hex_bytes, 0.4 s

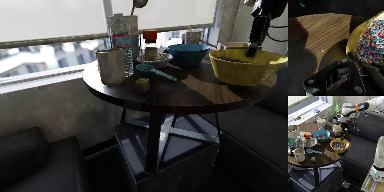R 324 103 439, -31 89 -33, -64 -45 -63, 5. Camera 177, -2 48 88, 100 4 0

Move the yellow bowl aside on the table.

8077FF7F9800800800FFA
